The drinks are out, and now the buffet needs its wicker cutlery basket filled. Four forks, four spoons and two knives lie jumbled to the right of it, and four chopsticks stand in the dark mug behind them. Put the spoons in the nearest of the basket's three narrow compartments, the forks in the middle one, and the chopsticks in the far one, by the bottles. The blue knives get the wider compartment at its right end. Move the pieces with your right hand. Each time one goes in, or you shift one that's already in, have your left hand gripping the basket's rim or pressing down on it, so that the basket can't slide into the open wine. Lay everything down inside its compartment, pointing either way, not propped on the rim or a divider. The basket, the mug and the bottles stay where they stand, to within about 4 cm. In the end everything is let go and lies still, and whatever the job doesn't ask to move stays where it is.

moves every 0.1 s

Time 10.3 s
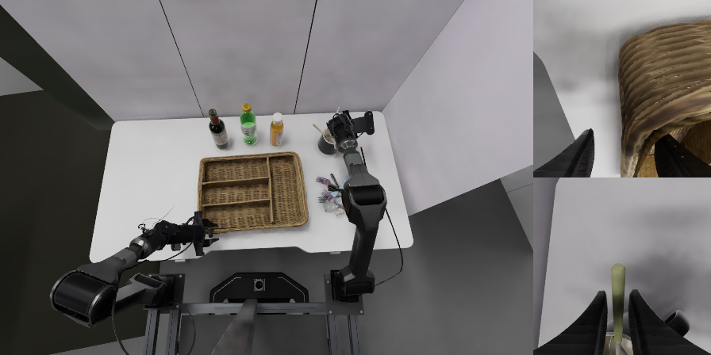C570 R584725378547581533511532406010 L457739286551585515491488599033

R500500500500500500485 L500500500501500500468
R500500500500500500495 L500500499500500500486
R500500500500500500495 L500500499500500500493
R500500500500500500495 L500500500500500500493
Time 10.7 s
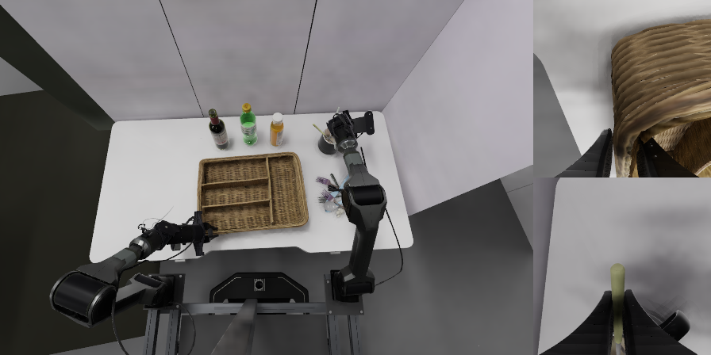C570 R584725378548581533510532406006 L457739286551585516491487599017

L500500500500500500493
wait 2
R503497499
R506493498
R513484495
R520476493
R525468491501500502495
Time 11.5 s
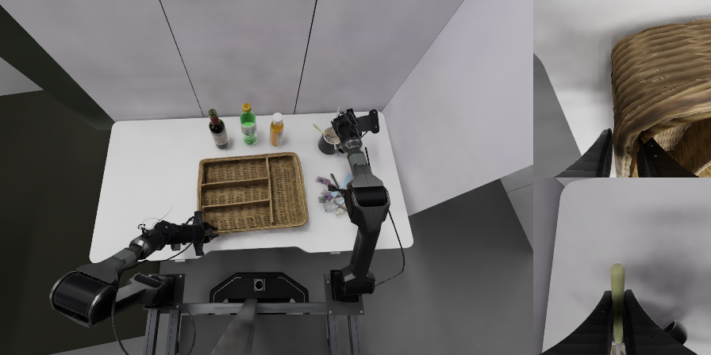C570 R588721378547581534512533406006 L457739286551585516491487599017

R526463491502500504495
R517473493501500504495
R512475494503498508495
R509477495504497510495
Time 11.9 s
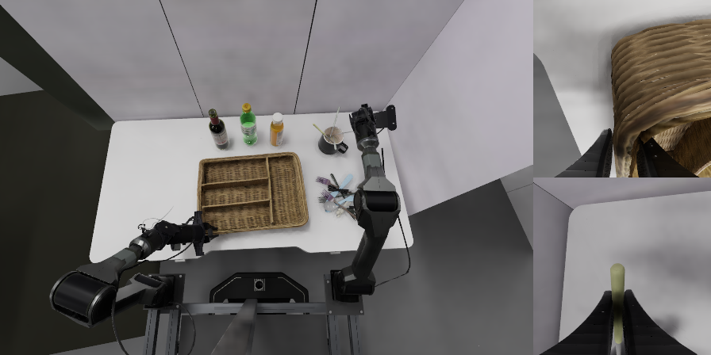C570 R596713376545582536510535407006 L457739286551585516491487599017

R507476496504496512495
R505481499504497508495
R503482500504496508495
R502484500504497508495
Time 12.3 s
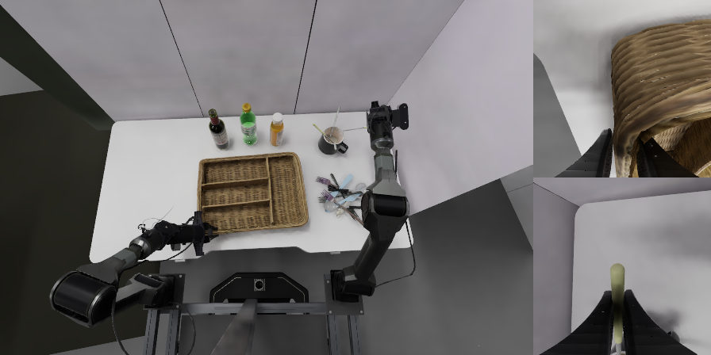C570 R599707375535585539508538408006 L457739286551585516491487599017

R500484501504496508495
R500484500504497507495
R500485500504497506495
R500486499503498506495
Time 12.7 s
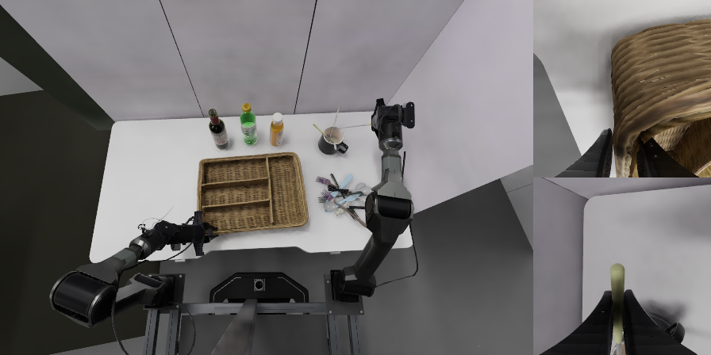C570 R600704376527586543508543410006 L457739286551585516491487599017

R500486499503498506495
R500487499503498506495
R499490499502498504495
R497492499501498503495
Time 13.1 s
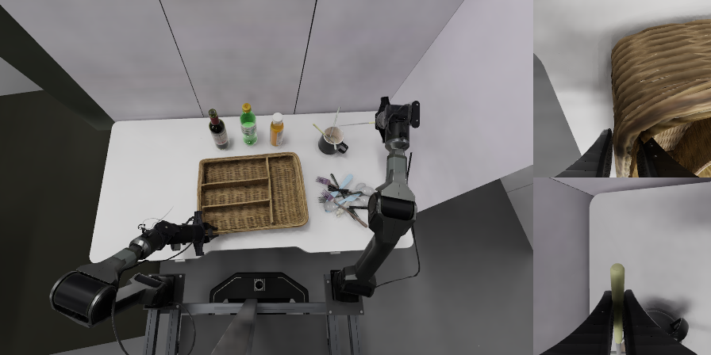C570 R601701376523586545507545411006 L457739286551585516491487599017

R496494499
R496495499
R497495499
R497495499
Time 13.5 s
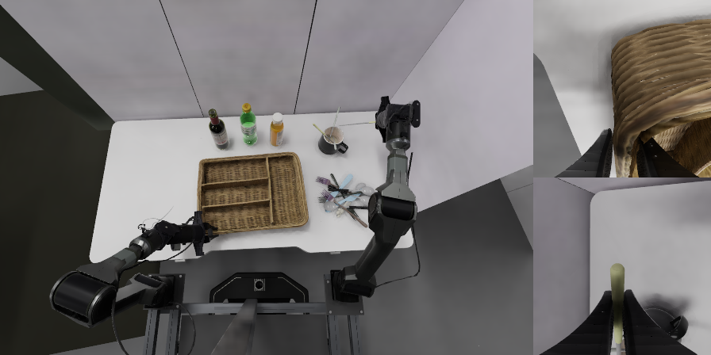C570 R601701376521587545507545411006 L457739286551585516491487599017

R497496499
R498497499
R499498499
hold
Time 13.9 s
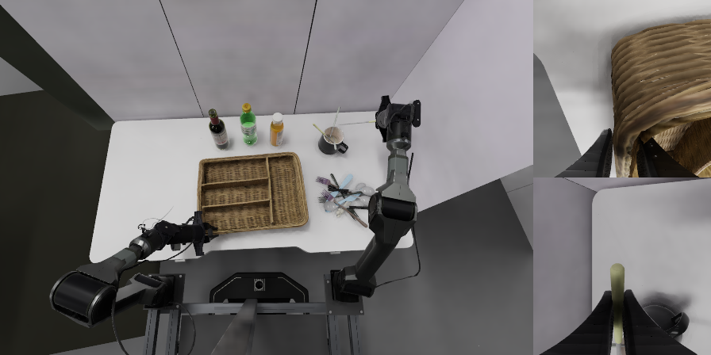C570 R600699376521586546507546411006 L457739286551585516491487599017

hold
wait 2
R496503499
R491504498
R481506497498500502495
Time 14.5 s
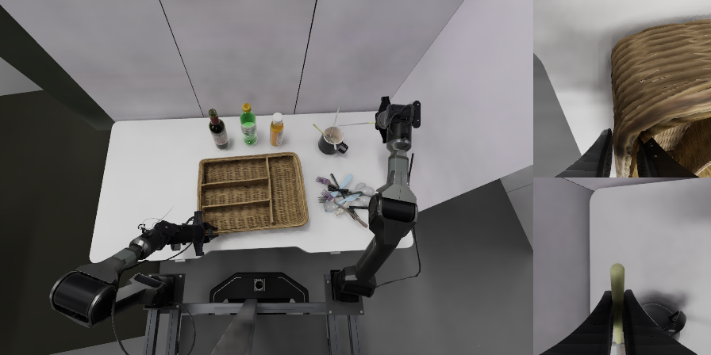C570 R600700374520587545506545411006 L457739286551585516491487599017

R473508496498499503495
R463509496497498503495
R458511494496498504495
R456511493496499504495
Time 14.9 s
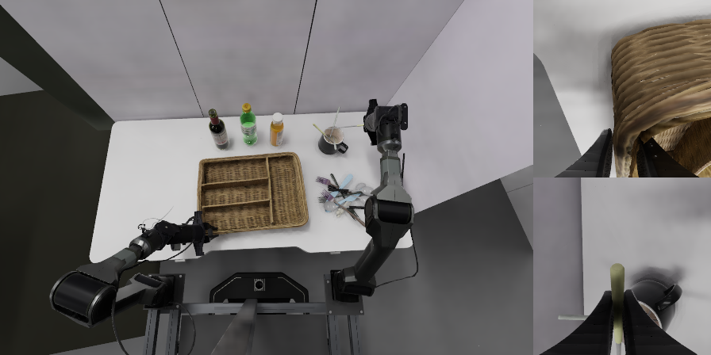C570 R589702373516589543507542410006 L457739286551585516491487599017

R457512492496499504495
R457512491495499504495
R458513491495499504495
R457513490495499504495
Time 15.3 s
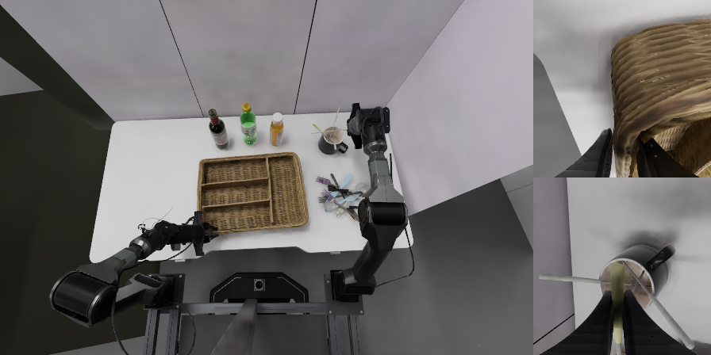C570 R576704370512591540506539408006 L457739286551585516491487599017

R457513490495499505495
R457513490495499505495
R456513490495499505495
R456513489495498505495
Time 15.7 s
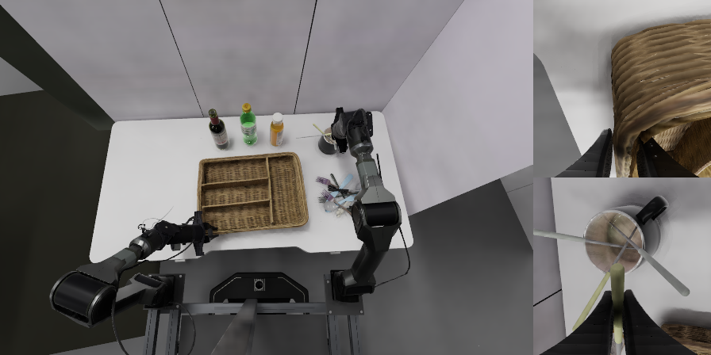C570 R561708367506593535507535407006 L457739286551585516491487599017

R456513489495498505495
R456514489495499505495
R456514489494499505495
R456516489494499505495
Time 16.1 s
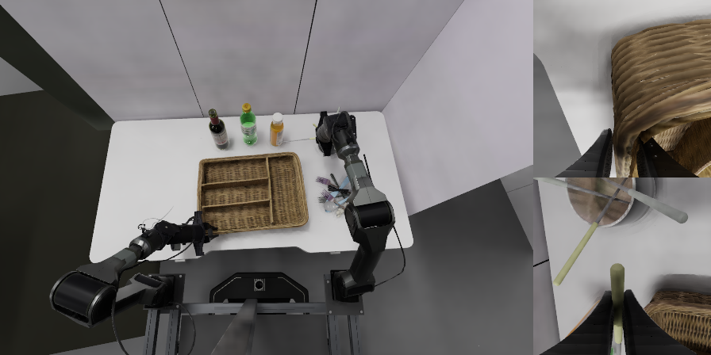C570 R548710364501595532507532406006 L457739286551585516491487599017

R456518489494499505495
R456518490494499505495
R456519490494499505495
R456519490493499504495
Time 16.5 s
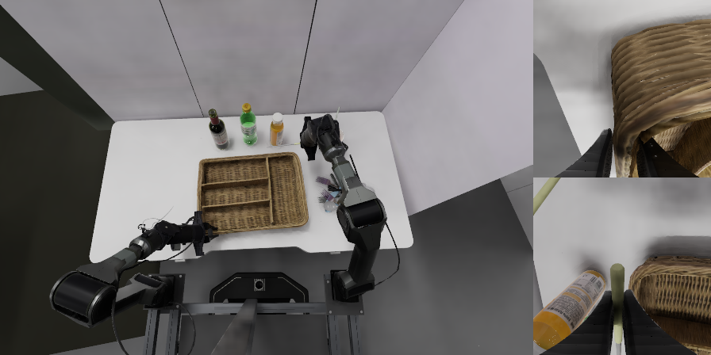C570 R534713360495596528507528404006 L457739286551585516491487599017

R455517490494499505495
R455515491494498505495
R455515491495498505495
R455515491495499505495
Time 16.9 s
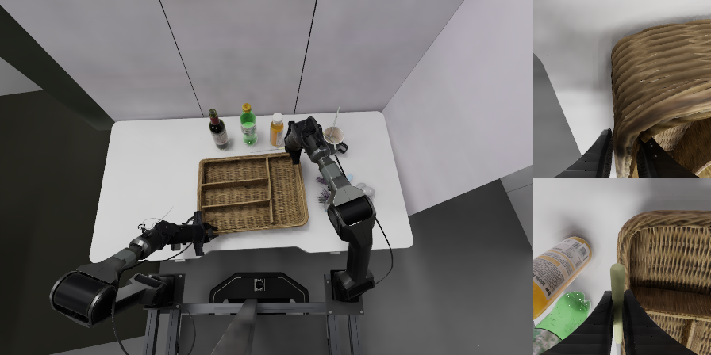C570 R520717357490597523509524403006 L457739286551585516491487599017

R455515490495499505495
R455515490494499505495
R455515490494499504495
R456515490495499504495
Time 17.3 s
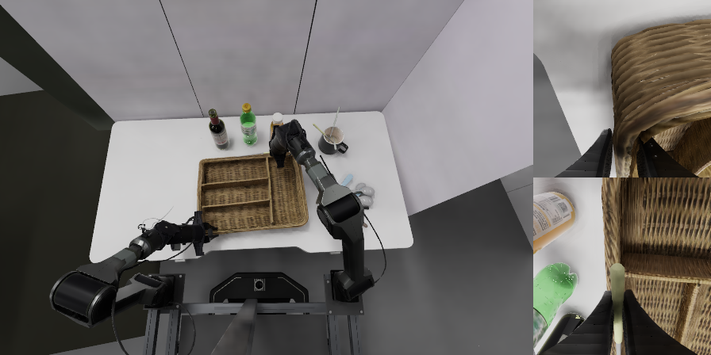C570 R508720355485597519509521403006 L457739286551585516491487599017

R456516489495499505495
R456516490495499505495
R455515490495499505495
R459518490495499504495
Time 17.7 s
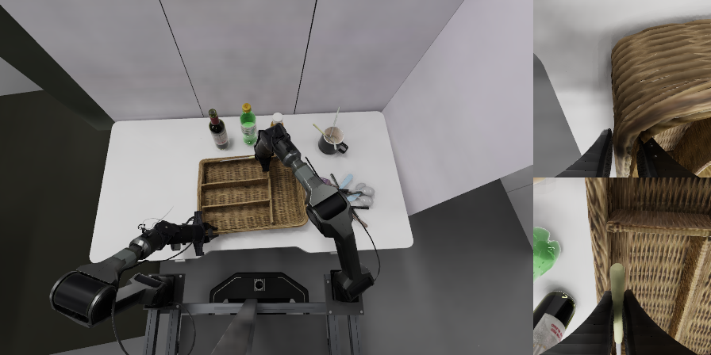C570 R493724352479597515510517402006 L457739286551585516491487599017

R462520490494499504495
R471528492495499502495
R479534493495500501495
R488538496497500500495
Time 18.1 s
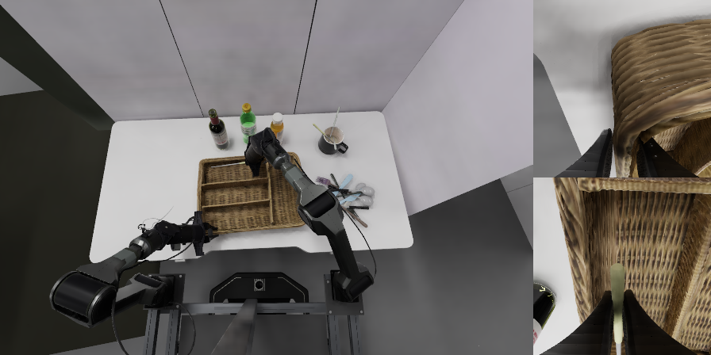C570 R485732349476597510512513401006 L457739286551585516491487599017

R492538498
R495535498
R496526498
R496523497
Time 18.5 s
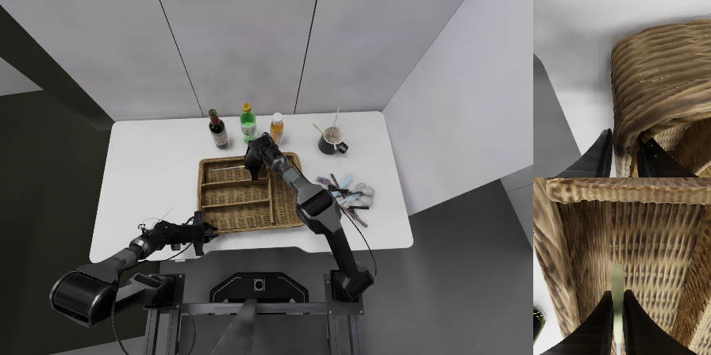C570 R484740349476597510511512401006 L457739286551585516491487599017

R496521497
R497521497
R497521497
R497520497
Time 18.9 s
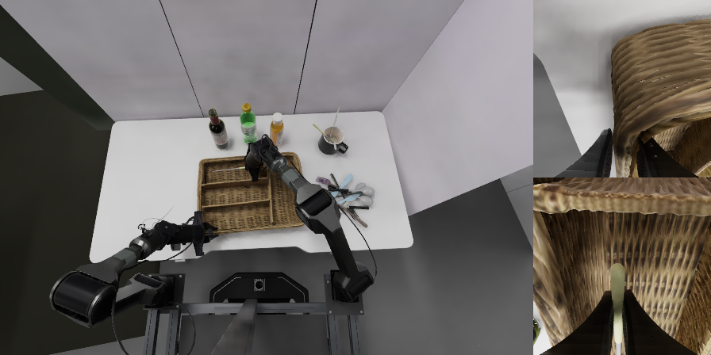C570 R484743349476597510511513401006 L457739286551585516491487599017

R497519497
R497518497
R498518496
R498515496
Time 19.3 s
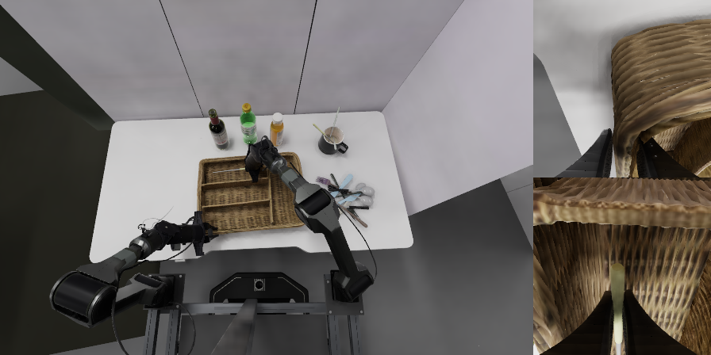C570 R484746350476597510511513401006 L457739286551585516491487599017

R498513496
R498511497
R498510496
R498510496
R498509496
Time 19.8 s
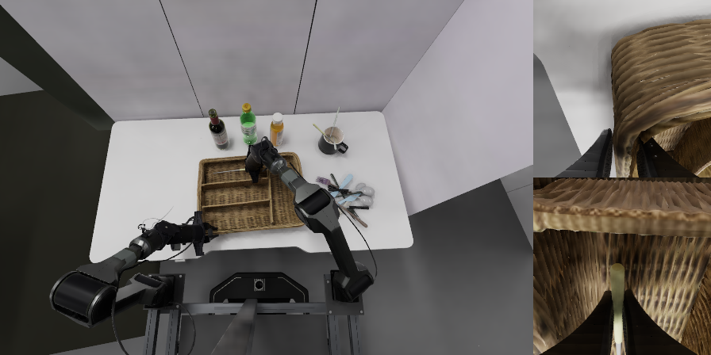C570 R484747349476597510511513401006 L457739286551585516491487599017

R498508497
R498505498
R499502499
hold
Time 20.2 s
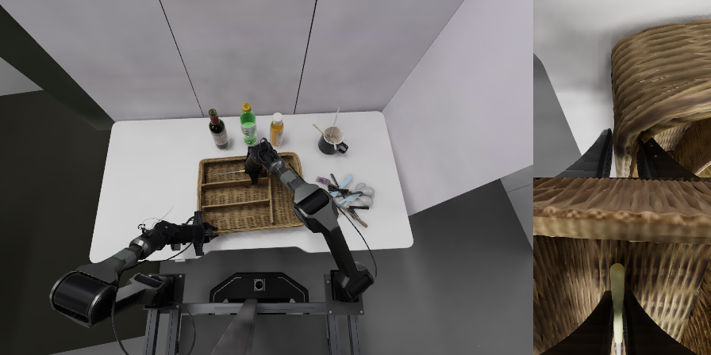C570 R484749349476597509511512401006 L457739286551585516491487599017

hold
hold
R500500500499500500515
R500500500499500500515
R500499500499500500510
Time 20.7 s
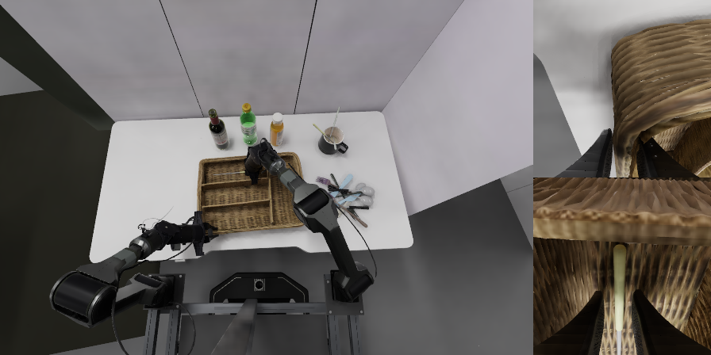C570 R484750348476597508511511401019 L457739286551585516491487599017

hold
R500498501
hold
R500495500
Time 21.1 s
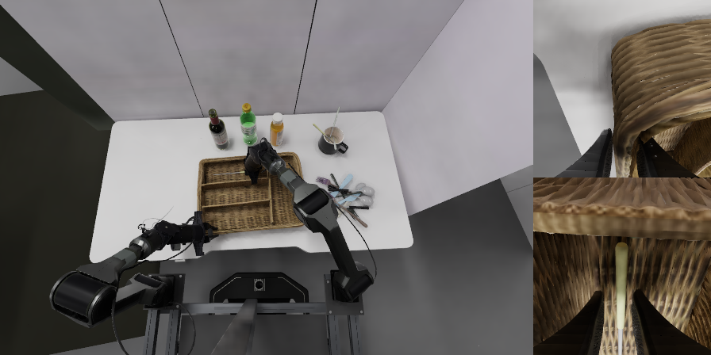C570 R483749349476597509511511401019 L457739286551585516491487599017

R501490500
R501480500
R501471500
R501460501502501500500
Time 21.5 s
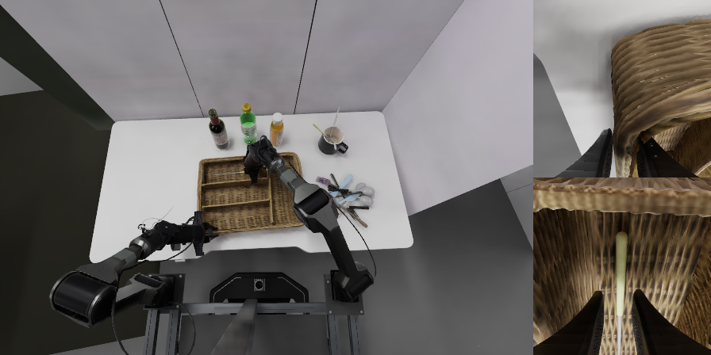C570 R483744348476597507512510401019 L457739286551585516491487599017

R501453501
R503452501503501502500
R507454500504500501500
R516462500505500501500
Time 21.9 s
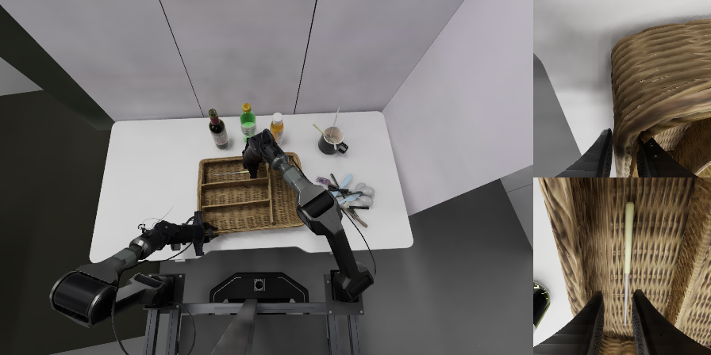C570 R483730348474596509511512401019 L457739286551585516491487599017

R524468501506500501500
R534476501506499501500
R542483503507499500500
R544485504507499501500
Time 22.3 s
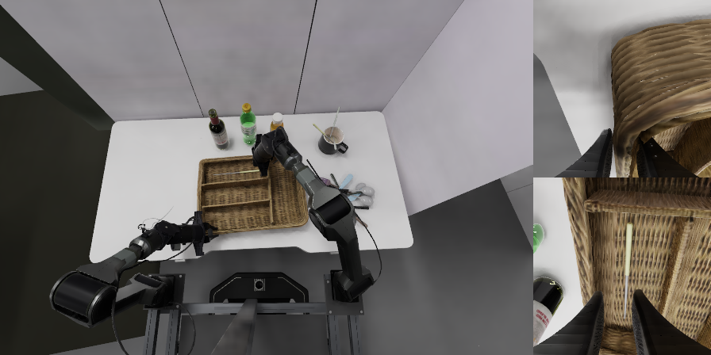C570 R494723348474596513512517402019 L457739286551585516491487599017

R544485504508499501500
R542485503508499502500
R542485503508499502500
R542485503508499502500
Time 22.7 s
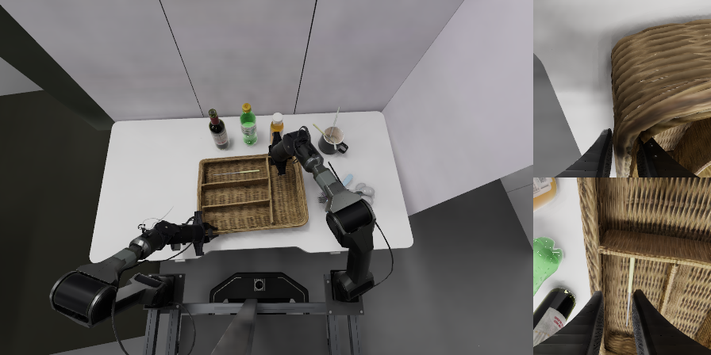C570 R508718348471594519513523404019 L457739286551585516491487599017

R542485502508499501500
R542484502508499501500
R542484502508499501500
R542485502507499501500
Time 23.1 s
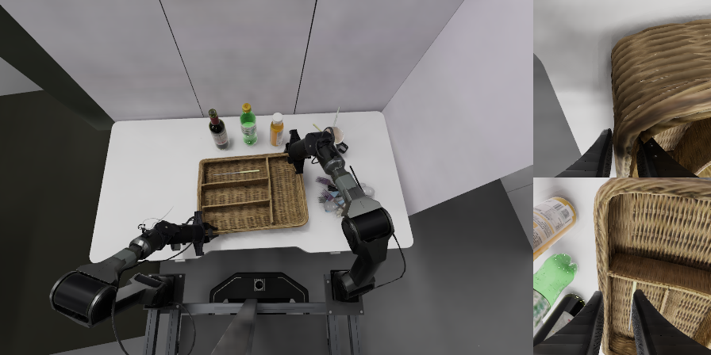C570 R519714349470592524513529405019 L457739286551585516491487599017

R542485501507499501500
R542486501508499501500
R542486501508499501500
R542486501508499501500
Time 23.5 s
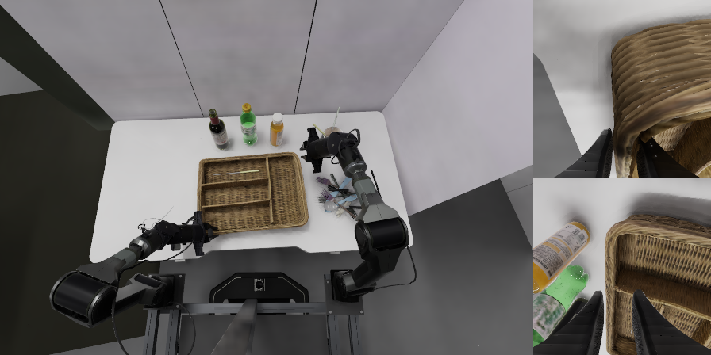C570 R535709350467590530514536408019 L457739286551585516491487599017

R543485501508499501500
R543486500508499501500
R542486499507499500500
R540491501506496500500
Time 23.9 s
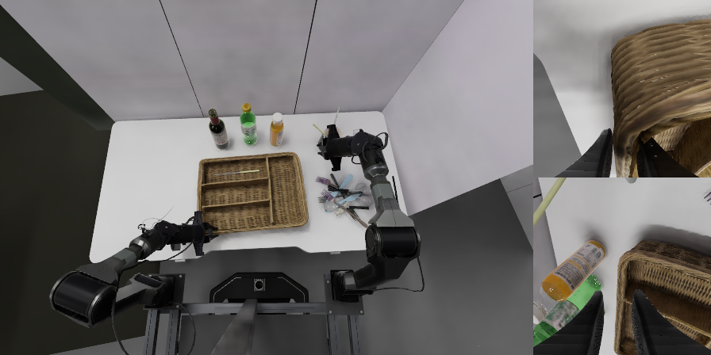C570 R549705351465586537514544411019 L457739286551585516491487599017

R538496502506493500500
R536504507506487500500
R533510512507482499500
R530515515507480499500
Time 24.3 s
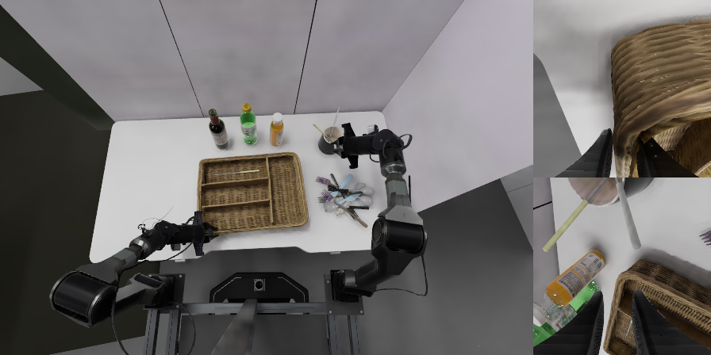C570 R560705353461584538523549416019 L457739286551585516491487599017

R525515514507481499500
R520513512506484499500
R512507507504490500500
R510506506504492500500
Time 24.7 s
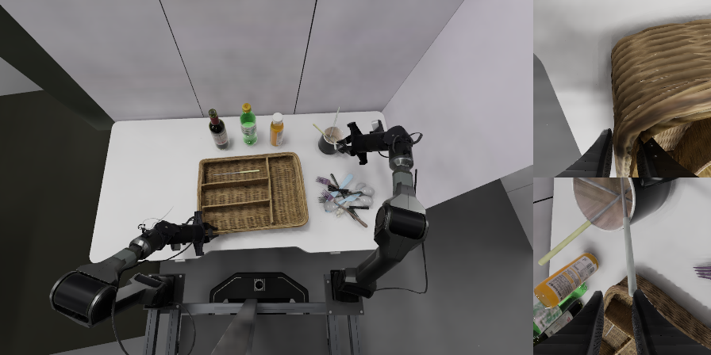C570 R567710358454581535538554425019 L457739286551585516491487599017

R510505506504492500500
R511505506504492500500
R510505505503494500500
R508504504502495500500
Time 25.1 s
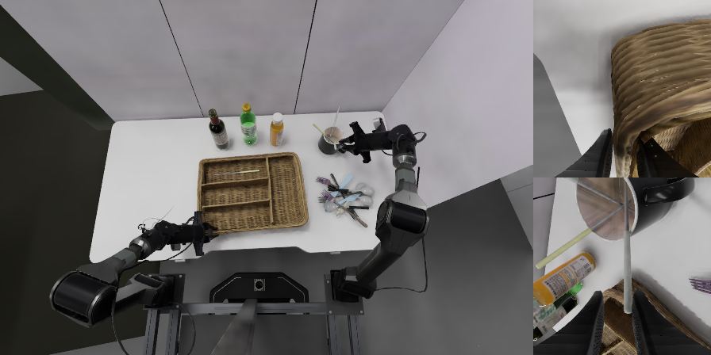C570 R570712359450580534543557430019 L457739286551585516491487599017

R508504504502495500500
R508504504503495500500
R508504504503495500500
R506502503502497500500
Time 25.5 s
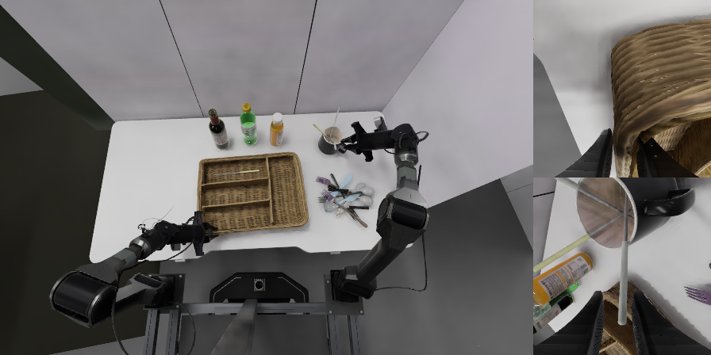C570 R572714361449579533547558433019 L457739286551585516491487599017

R503500501
R502499501
hold
hold
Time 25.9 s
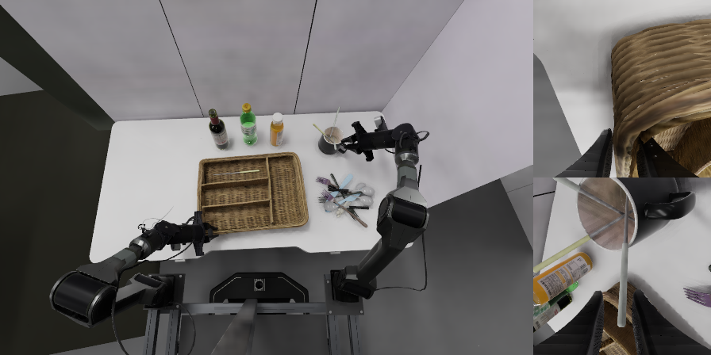C570 R572714361448579533547558434019 L457739286551585516491487599017

hold
hold
hold
hold
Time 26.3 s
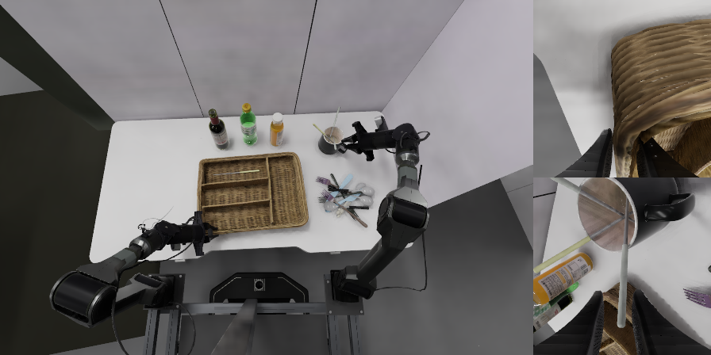C570 R572714361448579533547559434019 L457739286551585516491487599017

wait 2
R498503500499499500510
R497505501498499500510
R493510503498498500505
R490514504497498500500
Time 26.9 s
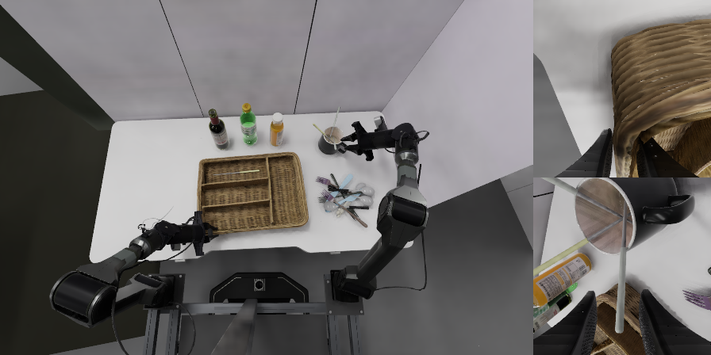C570 R572715362448579532547558434029 L457739286551585516491487599017

R487518505495497499500
R485519506495497499500
R487518505494497499500
R492512502496498499500
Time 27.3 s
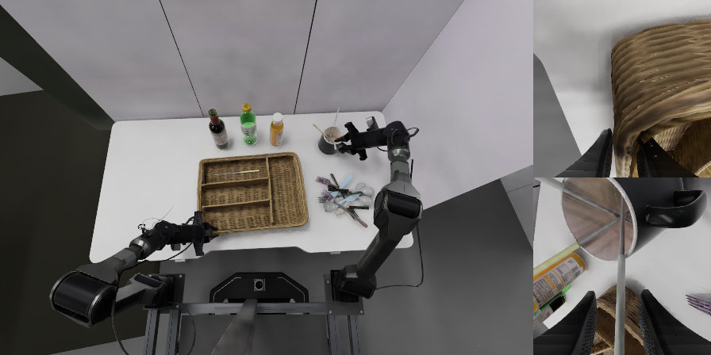C570 R568721364446580526549555433029 L457739286551585516491487599017

R493510501497499498500
R494509501
R493509502
R494510503
